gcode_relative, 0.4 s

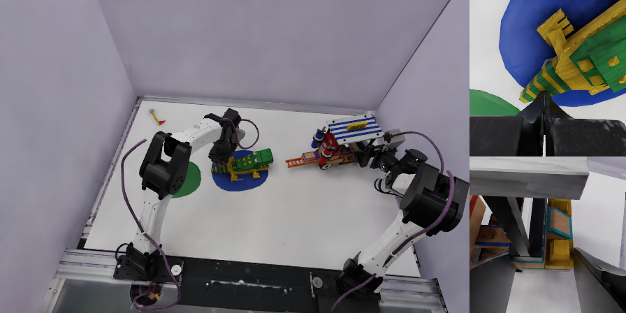R 475 -441 90, 92 30 -26, 31 -95 1, 63. L 385 121 37, 14 -7 -99, -44 -90 0, 0. Camera -135 50 882, 56 2 -83, 7 -100 3

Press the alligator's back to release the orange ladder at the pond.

T1 G91 G1 X0.2 Y0.4 Z-0.1 A0.0 B-0.2 C0.0 S22.2
T2 G91 G1 X-0.2 Y0.1 Z5.2 A0.3 B-0.1 C0.1 S0.0
